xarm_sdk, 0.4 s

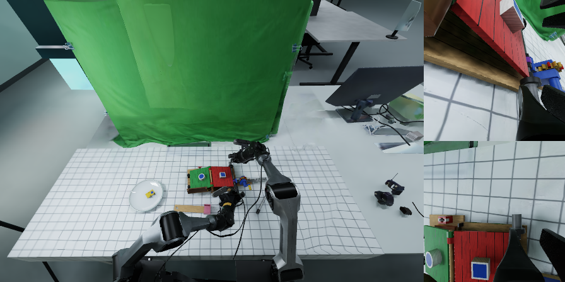R 501 -152 83, 29 36 -88, 13 -93 -34, 34. L 340 -141 40, 83 -28 -48, 11 -76 64, 22. Camera -58 -43 899, 65 2 -76, 2 -100 -1
right.set_servo_cartesian([501.4, -152.4, 82.5, -158.9, -18.5, 0.7])
right.set_gripper_position(288)
left.set_servo_cartesian([339.6, -140.9, 40.1, 126.6, -36.8, 47.3])
left.set_gripper_position(191)

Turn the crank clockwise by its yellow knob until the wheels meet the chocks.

right.set_servo_cartesian([492.2, -161.3, 82.4, -158.8, -17.6, 0.8])
right.set_gripper_position(344)
left.set_servo_cartesian([333.1, -139.8, 42.9, 126.6, -36.6, 46.8])
left.set_gripper_position(189)
